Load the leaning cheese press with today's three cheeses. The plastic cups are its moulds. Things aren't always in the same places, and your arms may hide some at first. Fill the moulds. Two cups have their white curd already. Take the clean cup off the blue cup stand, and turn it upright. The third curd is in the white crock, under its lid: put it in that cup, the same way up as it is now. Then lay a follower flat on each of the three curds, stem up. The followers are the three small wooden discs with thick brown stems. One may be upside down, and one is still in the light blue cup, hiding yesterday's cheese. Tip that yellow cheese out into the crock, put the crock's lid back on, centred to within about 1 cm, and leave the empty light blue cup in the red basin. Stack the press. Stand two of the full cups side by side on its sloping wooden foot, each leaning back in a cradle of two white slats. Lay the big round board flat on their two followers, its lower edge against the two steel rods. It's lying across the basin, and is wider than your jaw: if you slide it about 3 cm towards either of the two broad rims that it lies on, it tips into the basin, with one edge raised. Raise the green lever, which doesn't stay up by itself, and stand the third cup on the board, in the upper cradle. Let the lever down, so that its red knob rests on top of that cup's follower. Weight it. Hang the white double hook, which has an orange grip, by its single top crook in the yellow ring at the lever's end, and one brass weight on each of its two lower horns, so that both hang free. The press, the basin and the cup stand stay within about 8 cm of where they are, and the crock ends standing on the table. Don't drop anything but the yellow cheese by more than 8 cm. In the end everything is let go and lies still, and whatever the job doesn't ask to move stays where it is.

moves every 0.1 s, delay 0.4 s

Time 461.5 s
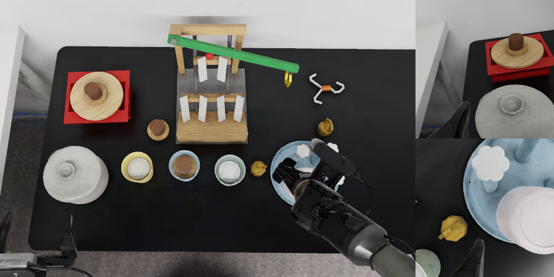C574 R556673276522593530578502437085 L420656261495532594598519498101

R501501498
R501501498
R501501498
R501501498
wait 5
R503509502
R506518505
R504516506
R502515509
R501513509
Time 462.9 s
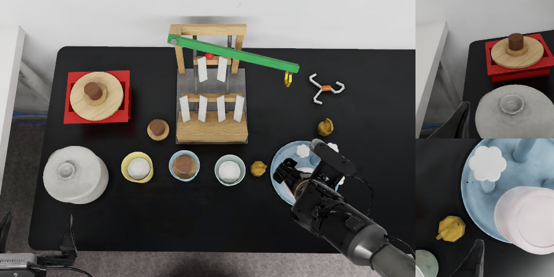C574 R556673276523593529577501437085 L420656261495532594598519498101

R502512508
R502511507
R501510507
R500510507
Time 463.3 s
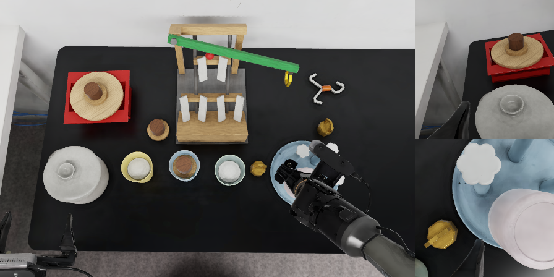C574 R558679276524593527577499436085 L420656261495532594598519498101

R500507506
R500507506
R500507506
R500508505502500501500
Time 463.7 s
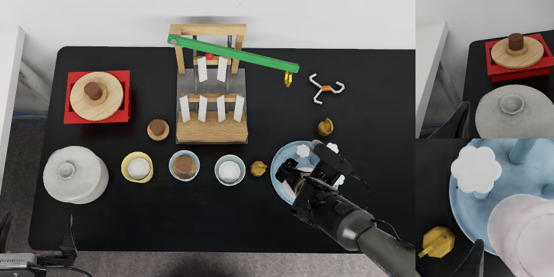C574 R560683277524593527577499436085 L420656261495532594598519498101

R499505504
R499503504
R498501503
R498501503
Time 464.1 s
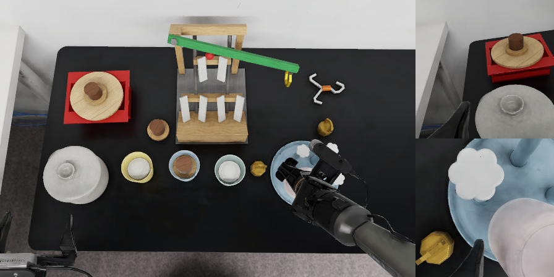C574 R560685278524593527577499436085 L420656261495532594598519498101

R498500503
R498500503
R498500503
R498500503
